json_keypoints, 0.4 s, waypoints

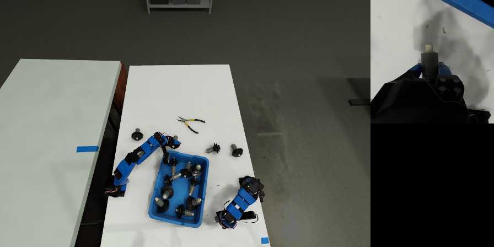R -138 -165 51, 0 -1 -100, 97 23 0, 25. L 205 70 68, 22 -23 -95, 3 97 -23, 62. Camera -183 9 954, 50 -2 -86, 1 -100 2
{"right": {"points": [-138.2, -164.5, 171.4, -160.0, -170.5, 51.4, -116.2, -160.2, 51.4]}, "left": {"points": [179.0, 97.5, 182.3, 206.5, 110.0, 59.2, 203.8, 30.4, 77.7]}}

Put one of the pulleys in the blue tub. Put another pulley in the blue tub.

{"right": {"points": [-133.6, -148.1, 202.7, -158.9, -140.7, 84.7, -132.5, -130.7, 83.1]}, "left": {"points": [149.9, 98.9, 237.1, 175.1, 94.6, 116.7, 176.5, 41.9, 131.3]}}
